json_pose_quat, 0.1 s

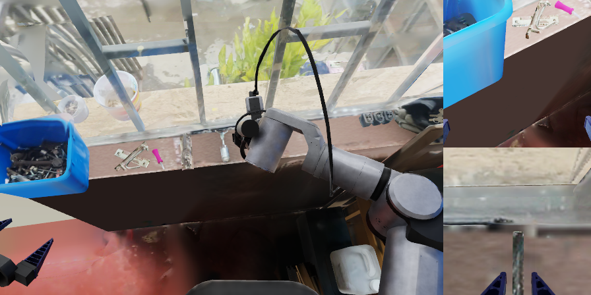R 538 -78 15, 49 7 -87, 13 -99 -1, 21. L 244 413 180, 74 -31 -59, -39 -92 -1, 103. Camera 151 0 850, 39 2 -92, 0 -100 -2
{"right": {"position": [0.538, -0.078, 0.015], "rotation": [0.019, -0.964, -0.060, -0.258], "gripper": 0.021}, "left": {"position": [0.244, 0.413, 0.180], "rotation": [0.085, 0.875, -0.179, 0.442], "gripper": 0.103}}

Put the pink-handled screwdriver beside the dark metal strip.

{"right": {"position": [0.528, -0.080, 0.033], "rotation": [0.020, -0.964, -0.060, -0.257], "gripper": 0.022}}
